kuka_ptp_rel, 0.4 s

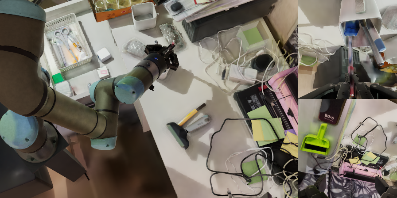R joints 44 -126 110 -95 -70 -41, 378 -368 433, 47 1 -88, 0 100 1, 88. L joints 45 -77 141 -190 -42 -42, 556 222 164, 80 25 -54, -28 96 4, 8. Camera 115 -175 1371, 21 24 -95, 76 -65 0

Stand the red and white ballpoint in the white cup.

L: PTP_REL {A1 -2.08, A2 7.79, A3 0.99, A4 -7.17, A5 3.63, A6 0.01}
L: GRIP(0.0)
